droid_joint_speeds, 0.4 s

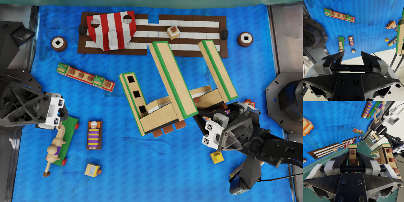R joints 35 -12 32 -60 62 -38, -61 -100 226, 46 68 -57, -34 73 59, 31. L joints -21 -26 20 5 86 -102, -77 216 265, 1 -20 -98, -16 -97 20, 62. Camera -138 9 678, 20 0 -98, 1 -100 0

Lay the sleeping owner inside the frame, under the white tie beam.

[-0.03, -0.09, 0.03, 0.11, -0.07, 0.34, 1.00, -0.40, 0.26, 0.23, 0.25, -0.16, -0.68, 0.00]
